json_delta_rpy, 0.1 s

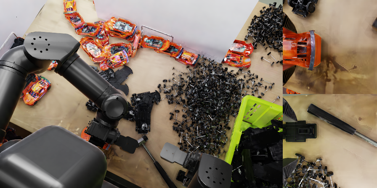R 241 -280 70, -1 0 -100, 100 0 -1, 70. L 208 96 19, -2 30 -95, -100 -6 0, 59. Camera 107 -149 1014, 32 15 -94, 43 -90 0

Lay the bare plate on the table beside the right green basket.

{"left": {"position": {"x": 0.0, "y": 0.3, "z": 3.4}, "grip": 0.40}}
